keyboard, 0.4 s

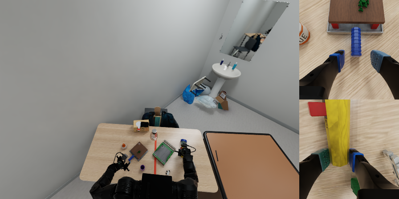R 341 1175 392, 6 99 11, 96 -3 -28, 30. L -173 1141 335, 49 70 52, 73 -1 -68, 44. Camera 1195, 2 72 70, 100 -2 0

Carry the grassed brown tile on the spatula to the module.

R> s1 x30 L> d10 f10 w8
